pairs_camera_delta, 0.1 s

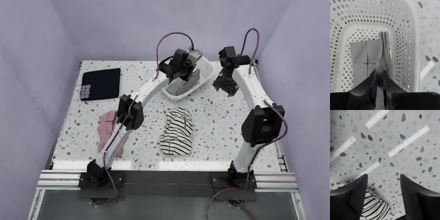R 285 -89 949, 26 18 95, 79 52 -31, 55. L 132 -192 1065, 58 -21 79, 70 61 -36, 9. Camera 970, 0 -49 -87

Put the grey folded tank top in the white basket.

R: position x=+0 y=+0 z=+0 grip=+1 | L: position x=-9 y=+6 z=+34 rotation rx=-0.5 ry=-1.2 rz=+0.1 grip=+38
